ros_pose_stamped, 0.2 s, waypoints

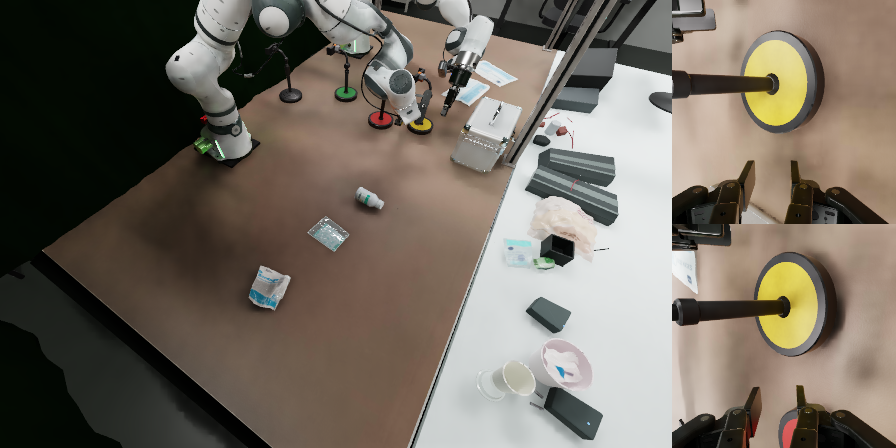R 517 -31 72, -10 67 -73, 10 -73 -68, 33. L 661 73 72, 1 -61 -79, -1 79 -61, 32. Camera 816 -1084 765, -29 49 -82, 85 52 1
right_pose: {position: {x: 0.5172, y: -0.0312, z: 0.0717}, orientation: {x: -0.929, y: -0.066, z: 0.030, w: 0.363}}
right_gripper: {position: 0.0330}
left_pose: {position: {x: 0.6612, y: 0.0731, z: 0.0722}, orientation: {x: -0.007, y: 0.947, z: -0.321, w: 0.001}}
left_gripper: {position: 0.0324}

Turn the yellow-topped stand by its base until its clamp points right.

right_pose: {position: {x: 0.5186, y: -0.0281, z: 0.0706}, orientation: {x: -0.928, y: -0.063, z: 0.030, w: 0.367}}
right_gripper: {position: 0.0322}
left_pose: {position: {x: 0.6602, y: 0.0712, z: 0.0679}, orientation: {x: -0.007, y: 0.945, z: -0.327, w: -0.005}}
left_gripper: {position: 0.0319}
